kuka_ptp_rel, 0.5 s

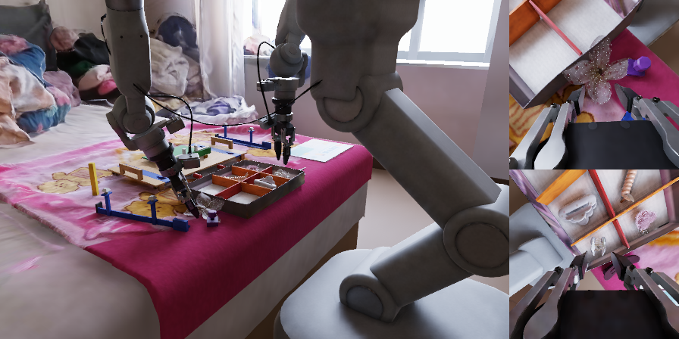R joints -149 -77 70 119 124 -26 38, 226 -34 80, 0 1 -100, 90 -44 0, 45. L joints -30 -43 130 -87 -17 -25 24, 272 295 12, -23 -33 -91, -82 57 0, 53. Camera -461 948 466, 59 -73 -33, -78 -63 0

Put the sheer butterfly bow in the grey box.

R: GRIP(46.2)
L: PTP_REL {A1 0.07, A2 0.11, A3 -0.07, A4 0.13, A5 -0.02, A6 -0.25, A7 0.01}
L: GRIP(27.9)
